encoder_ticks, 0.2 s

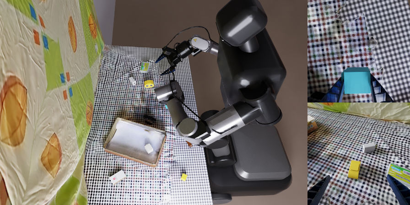R joints 19 -9 -27 -123 124 -59 44, 340 -324 140, 78 20 -59, 27 -96 3, 101. L joints -64 26 -69 -91 -109 -65 -59, 292 -76 94, -10 -37 -92, -97 25 0, 38. Camera 413 694 1259, -2 -56 -83, -100 3 0
2269,1948,1739,646,3462,1382,2543,101,1323,2341,1261,1015,809,1304,1382,38

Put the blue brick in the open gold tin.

2269,1948,1739,646,3462,1382,2543,101,1344,2375,1310,1052,797,1311,1334,0
